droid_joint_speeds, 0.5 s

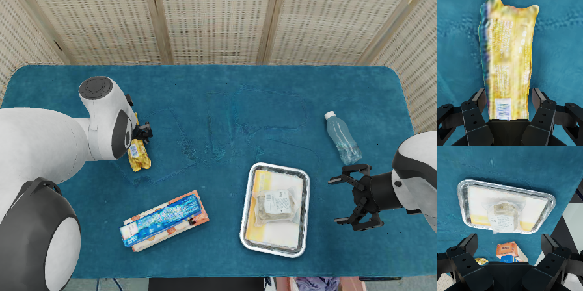R joints -3 -6 -19 -148 34 121 -4, 376 -289 175, -4 57 -82, -100 -7 0, 85. L joints -6 29 7 -125 -6 154 -64, 556 269 25, 1 1 -100, 41 -91 -1, 62. Camera 225 -7 880, 37 1 -93, 5 -100 1

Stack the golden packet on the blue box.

[0.00, 0.00, 0.00, 0.00, 0.00, 0.00, 0.00, 0.00, -0.08, -0.42, 0.05, -0.19, 0.09, -0.23, -0.04, 0.27]
